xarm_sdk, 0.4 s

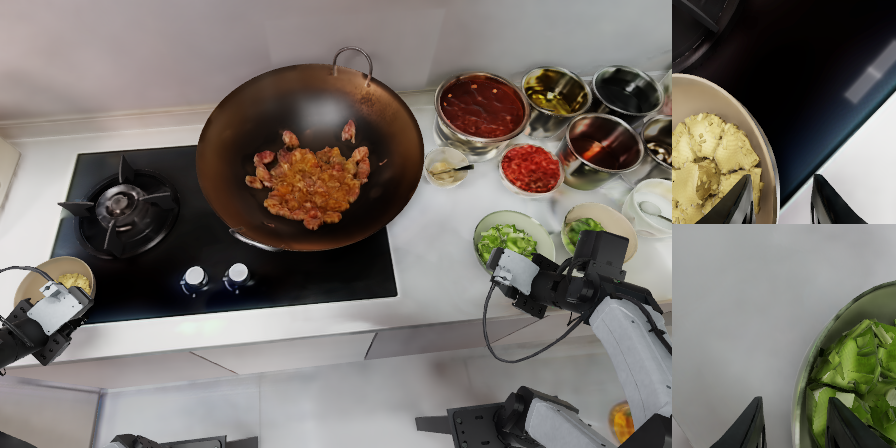R 254 -347 70, 49 29 -82, 81 -50 31, 31. L 271 473 66, 54 -17 -82, -69 -65 -32, 31. Camera 45 3 783, 45 -5 -89, -11 -99 0
right.set_servo_cartesian([254.1, -346.5, 70.2, 159.6, -28.5, 68.1])
right.set_gripper_position(268)
left.set_servo_cartesian([270.9, 472.8, 66.4, -158.8, -27.9, -56.9])
left.set_gripper_position(264)

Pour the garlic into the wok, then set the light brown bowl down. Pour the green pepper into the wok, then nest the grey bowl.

right.set_servo_cartesian([265.3, -352.4, 53.9, 158.4, -27.4, 67.7])
right.set_gripper_position(258)
left.set_servo_cartesian([278.9, 480.2, 45.3, -158.6, -27.0, -56.2])
left.set_gripper_position(263)
